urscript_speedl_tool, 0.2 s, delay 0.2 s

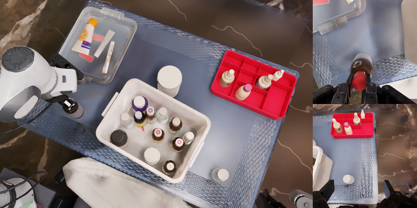R 307 719 -52, 18 88 44, 91 2 -42, 88. L -311 921 252, -1 100 -1, 77 0 -63, 25. Camera 1113, 0 97 26, 100 0 0

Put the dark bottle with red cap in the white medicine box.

speedl(in_tool([0.000, 0.000, 0.000, 0.00, 0.00, 0.00]), a=5) # right
rq_move(0) # right
speedl(in_tool([0.030, 0.092, -0.204, 0.01, 0.01, -0.08]), a=5) # left
rq_move(254) # left
